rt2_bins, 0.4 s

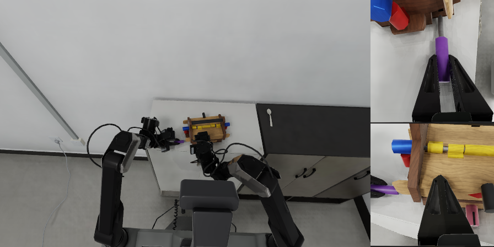R 413 5 78, 92 22 -32, 23 -97 -2, 0. L 418 104 22, 27 -78 -56, -96 -14 -26, 14. Camera -84 50 927, 56 2 -83, 3 -100 0

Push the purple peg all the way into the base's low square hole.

0 128 128 128 128 128 128 255 129 122 127 126 128 128 255
